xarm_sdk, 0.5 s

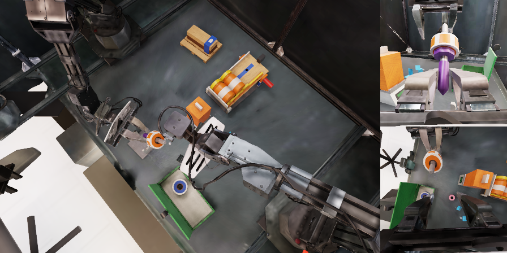R -104 -83 172, -13 43 -89, 97 25 -2, 60. L -169 31 116, 33 -94 10, -94 -33 0, 14. Camera -187 -190 793, 19 22 -96, 74 -67 -1
right.set_servo_cartesian([-104.0, -82.6, 171.6, -178.9, -26.8, 104.2])
right.set_gripper_position(739)
left.set_servo_cartesian([-168.5, 31.1, 116.1, -2.1, -84.3, 111.3])
left.set_gripper_position(176)

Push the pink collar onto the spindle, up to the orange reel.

right.set_servo_cartesian([-52.1, -114.8, 54.0, -180.0, 0.0, 100.5])
right.set_gripper_position(743)
left.set_servo_cartesian([-168.3, 31.1, 116.2, -2.0, -84.2, 111.3])
left.set_gripper_position(0)
